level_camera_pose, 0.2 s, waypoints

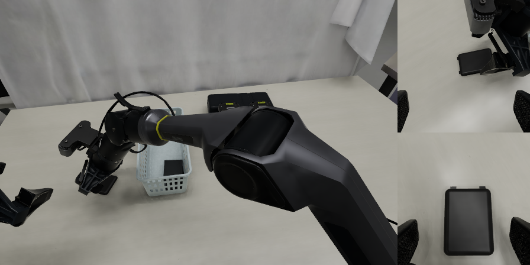R -247 461 345, -54 83 15, 26 0 97, 83. L -314 344 239, 14 69 71, 90 20 -38, 99. Camera 516, 0 69 73, 100 0 0
R438615336446583515526500597083 L422586310514569571590520462099

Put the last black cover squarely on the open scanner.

R437615338445582516527499596083 L422586310515570570590520462100
